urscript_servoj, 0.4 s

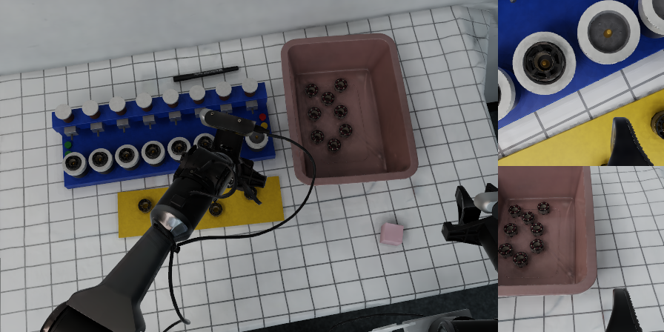R joints -10 32 -32 3 39 -4, 209 -330 234, 82 -12 -56, -13 -99 1, 37. L joints -39 111 -86 4 48 -13, 364 17 105, 29 -18 -94, -50 -87 2, 34. Camera 99 40 953, 29 -6 -95, -21 -98 0
servoj([-0.1753, 0.5598, -0.5581, 0.0558, 0.6747, -0.0626]) # right
rq_move(160) # right
servoj([-0.6841, 1.9434, -1.4951, 0.0707, 0.8409, -0.2296]) # left
rq_move(168) # left

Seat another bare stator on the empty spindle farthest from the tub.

rq_move(159) # right
servoj([-0.8025, 1.9993, -1.3213, 0.1925, 0.5668, -0.4254]) # left
rq_move(167) # left
